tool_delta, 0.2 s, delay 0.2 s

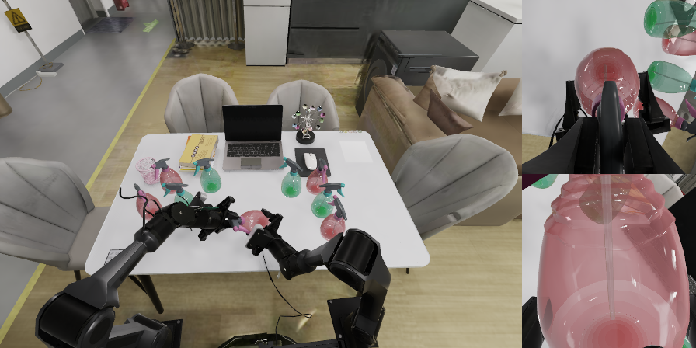R -13 765 435, -49 30 82, 53 -64 55, 83. L -92 668 392, 57 73 39, 59 -69 42, 14. Camera 864, 0 75 66, 100 0 0

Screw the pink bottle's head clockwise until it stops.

R501500500500501500484 L499498500501500576486
